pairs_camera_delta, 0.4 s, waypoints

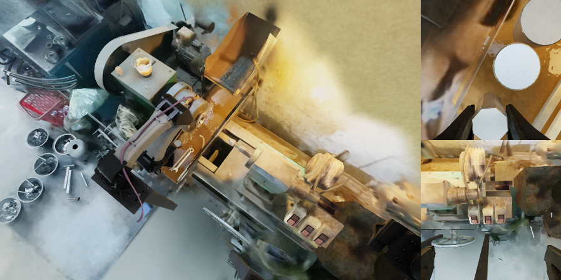R 390 210 463, 28 -4 96, 80 57 -21, 90. L -213 81 1105, 5 -6 100, 99 11 -5, 24. Camera 819, 0 -35 -94

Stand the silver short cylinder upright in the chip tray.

R: position x=+0 y=+0 z=+0 | L: position x=+1 y=+0 z=+2 rotation rx=+0.6 ry=-0.3 rz=+0.2 grip=-24
